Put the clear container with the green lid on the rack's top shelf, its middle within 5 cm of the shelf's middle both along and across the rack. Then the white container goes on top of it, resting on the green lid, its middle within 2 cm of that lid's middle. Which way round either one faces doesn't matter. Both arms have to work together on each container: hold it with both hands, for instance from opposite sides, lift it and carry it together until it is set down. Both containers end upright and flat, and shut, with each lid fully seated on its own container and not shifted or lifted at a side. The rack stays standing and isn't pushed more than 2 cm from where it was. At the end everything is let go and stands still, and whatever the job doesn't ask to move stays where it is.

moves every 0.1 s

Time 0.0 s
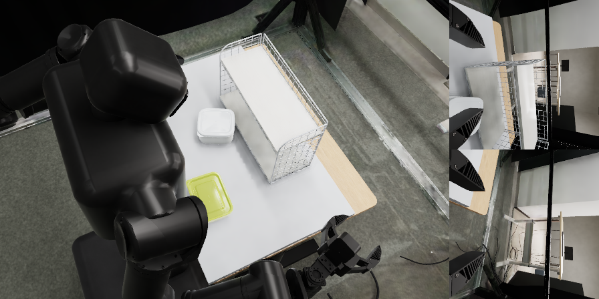C559 R590738326574527561563503422094e460731277 L476736457595525516516501401095e357693393

R488504501499496501460 L501506487500505501460
R476508501498491502460 L501512474500510503460
R469511500497489503460e487484464 L501516468499512504460e488482526
R467511500496489503471e488480461 L501516467499512504471e488480532
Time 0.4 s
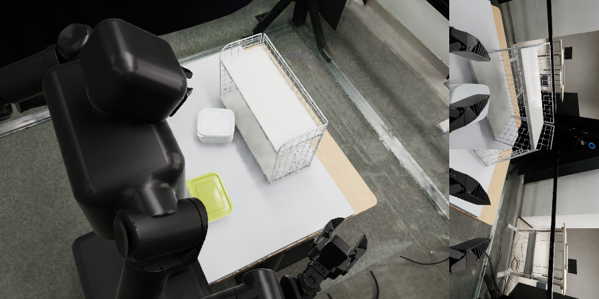C559 R582740327567530568571503429058e458728271 L477739449596528505505502400058e355690397

R468512500496490503487 L499518466499513504487
R467511501497489503495 L499517467500513503494
R465511500496489503500e489481474 L500516468500513504500
R468511499496490503500e490481475 L501514471500511504500e498495521
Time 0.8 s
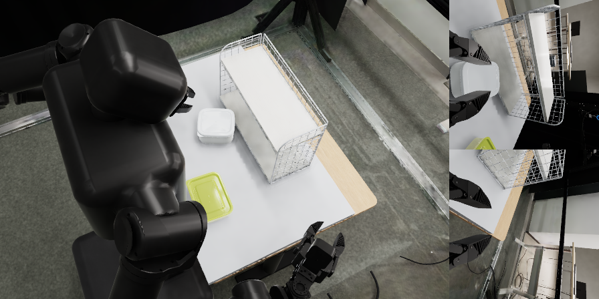C559 R569745328554536576581503441047e453721260 L477746435594533487486501401046e353688405

R467511499496489502500 L501513471500512503500e499496522
R466510500496489502500 L500514469500513503500
R468511499496490502500 L500514473501512503500
R467510499496489502500 L500512475501512503500
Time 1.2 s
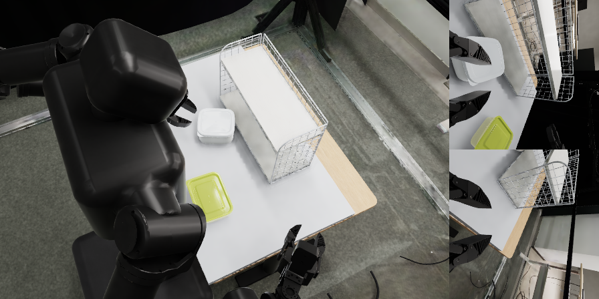C559 R554749328538543582590503456046e448714253 L477752422587538470467501406046e354687413

R465511498496489502500 L500511475501513504500
R467510498496490501500 L500511476501512503500
R466510497496489501500 L501508479501512502500
R464510497496488501500 L500508481501513503500
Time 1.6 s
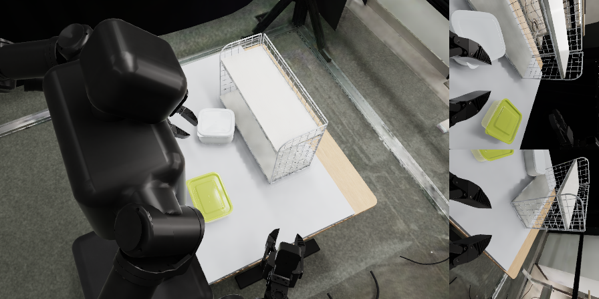C559 R540753328524548585596502472047e445708248 L476756413579542455450501413046e356689421

R466510497495490502500 L500507483502512503500
R466509497495489501500 L500507484502513503500
R464508498495486500500 L500506484502516503500
R473508498496490501500 L501504490503512502500
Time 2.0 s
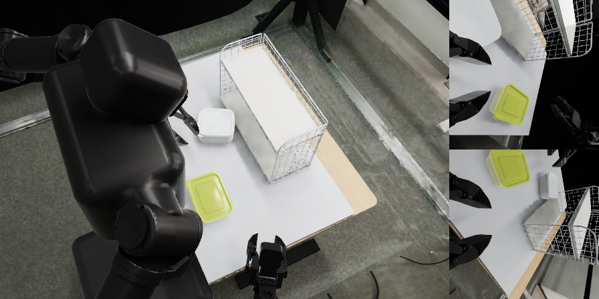C559 R526757327510554584599501488047e443701244 L476759407567547442434500424046e360690431

R473507498496489501500 L500505492503512502500
R466508498495485500500 L499506488503517503500
R478505499496490500500 L501504494502511502500
R479505499496491500500 L501503496503510502500
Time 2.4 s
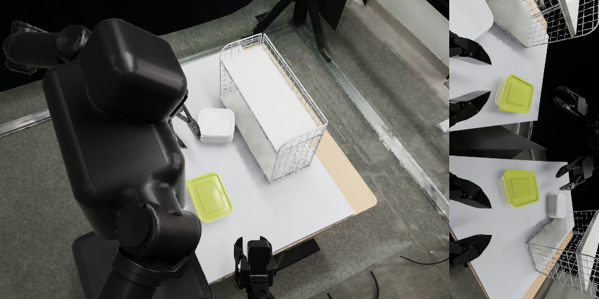C559 R516759326497559581600501504046e444697240 L476761403554552433422500438046e365692440

R475505499495488499500 L498505494503513503500
R479504499497490500500 L501503496503511501500
R484503500498491500500 L501503497502509501500
R484504499497491499500 L500503497502510502500
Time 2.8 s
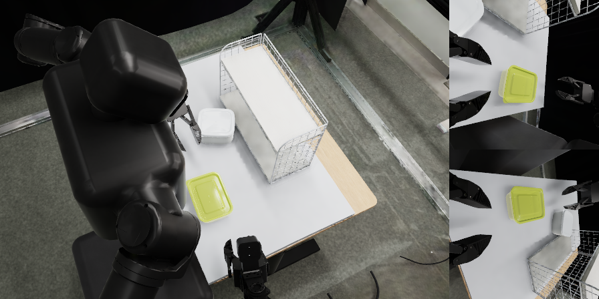C559 R509761326486563576598501518047e447694238 L475762401541555427413500451046e371693447

R485504499497492499500 L500503498503509501500
R487502500498494500500 L500502499502507501500
R491501500499496500500 L500502499501504501500
R492501500499496500500 L501502500501504500500
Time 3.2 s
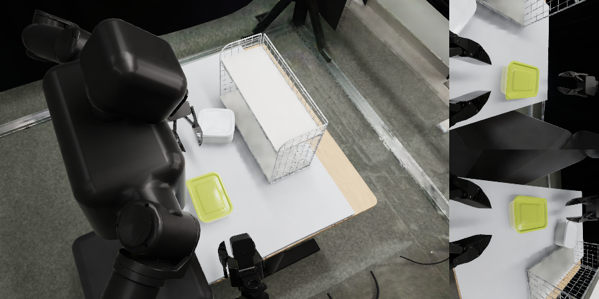C559 R505762326481565573597500525046e448693236 L475762400534557426409500458046e375694451

R492502500498495500500 L500502499501505501500
R492502500498495499500 L500502500502505501500
R492501500499496499500 L500502500502505500500
R492501500499496500500 L500502499501504500500
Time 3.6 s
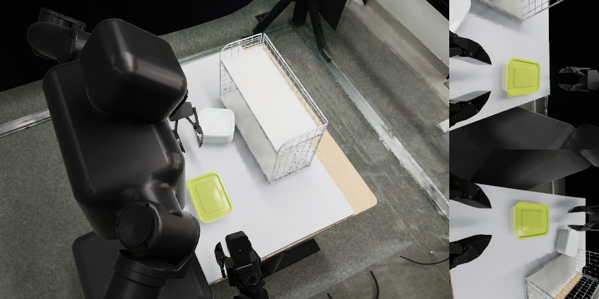C559 R502763326477567571595500530046e449692235 L475763400529559424406500465046e378694454

R495501500
R498500500
hold
hold
R497505510 L502505496504501502500
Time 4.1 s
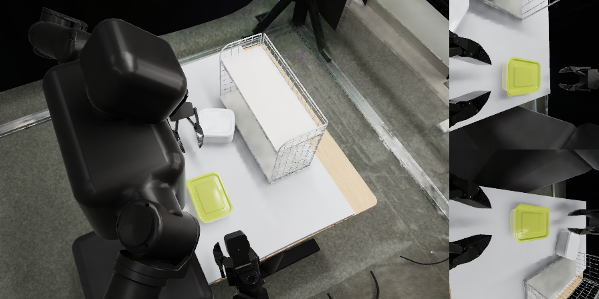C559 R501763326476567570595500533046e450692235 L475763400528559424406500466046e379694454

R496510519 L506510491507501503500
R494514526501499500500 L509512481506501501500
R492518528 L510516477505500501500
R494512518 L507509483
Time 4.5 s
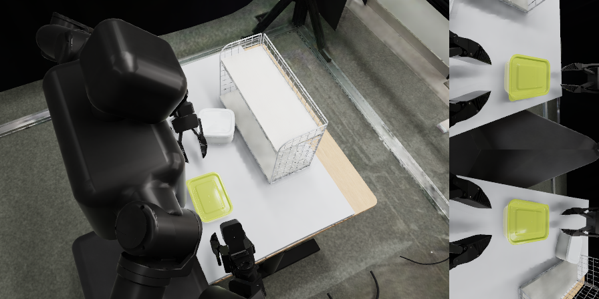C559 R498769335475567570594500533046e454698237 L478770394524568431406500467046e383700454

R494513516 L508509483
R494519520 L509517480
R492519521 L508518477
R493515519 L508515480
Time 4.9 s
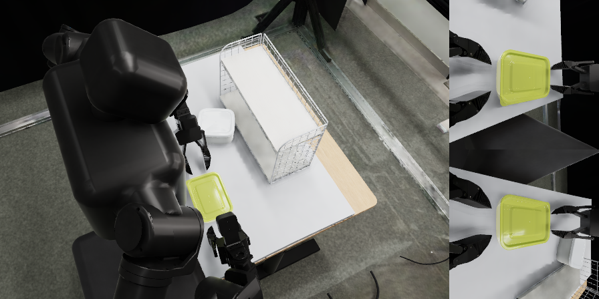C559 R496776343475568569594500534046e456704241 L480776386525568431406500467046e386707450

R495510515 L507510485
R496506513 L506506488
R497503511 L505502490
R497501510 L504500490
